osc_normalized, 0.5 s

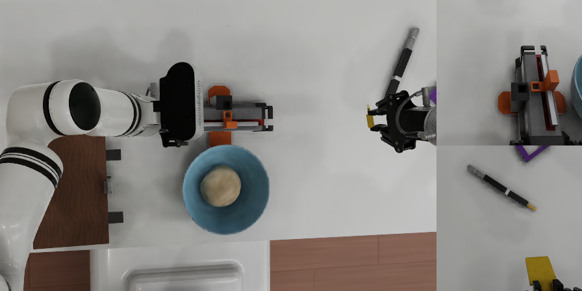R 343 -213 159, 9 8 -99, -96 -24 -11, 19. L 342 80 45, 2 -54 -84, -100 -3 0, 44. Camera 303 205 854, 0 -22 -98, 1 -98 22

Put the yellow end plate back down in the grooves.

[0.012, 0.374, -0.019, 0.329, 0.114, -0.115, 1.00, 0.000, 0.000, 0.000, 0.000, 0.000, 0.000, 1.00]
